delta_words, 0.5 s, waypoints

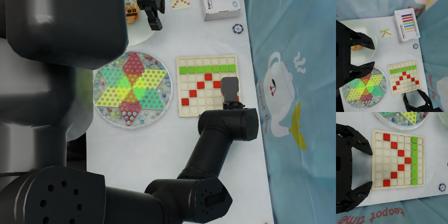R 180 1105 233, -2 96 26, 100 1 5, 95. L -23 951 520, 20 98 -2, -13 0 -99, 49. Camera 1092, 0 98 22, 100 0 0

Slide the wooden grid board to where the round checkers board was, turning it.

R right 1 up 1 away 29 tipaway 1 ccw 1 close 1 L open 1
